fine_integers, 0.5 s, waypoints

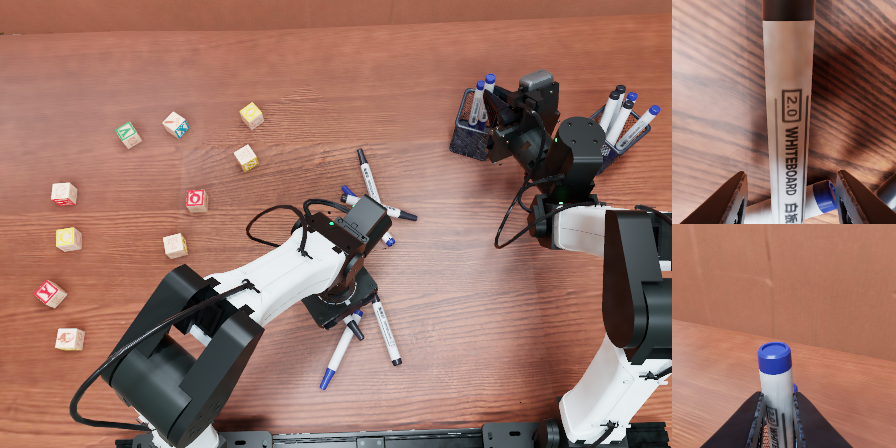R 504 -201 148, 91 38 -17, 38 -93 -4, 13. L 211 42 25, -13 -8 -99, 52 -85 0, 41. Camera 29 32 896, 35 2 -94, -3 -100 -3
50391,-20081,14849,-21761,-3872,-18212,1319,21053,4170,2486,29741,8374,-2270,4062

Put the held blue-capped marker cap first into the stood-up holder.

50712,-19346,11960,-21902,-3550,-17927,952,21125,4428,2262,29859,8501,-2074,4088
